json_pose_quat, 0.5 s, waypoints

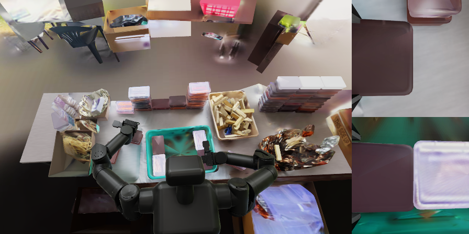R 289 -196 44, 20 1 -98, 8 -100 0, 95. L 500 371 108, 4 19 -98, 96 -28 -1, 90. Camera -41 34 1436, 46 -2 -89, -5 -100 -1
{"right": {"position": [0.289, -0.196, 0.044], "rotation": [0.004, -0.994, -0.038, -0.098], "gripper": 0.095}, "left": {"position": [0.500, 0.371, 0.108], "rotation": [0.063, -0.796, -0.597, -0.074], "gripper": 0.090}}

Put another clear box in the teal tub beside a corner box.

{"right": {"position": [0.289, -0.216, 0.141], "rotation": [0.004, -0.994, -0.051, -0.098], "gripper": 0.107}, "left": {"position": [0.472, 0.257, 0.208], "rotation": [0.047, -0.895, -0.436, -0.088], "gripper": 0.074}}
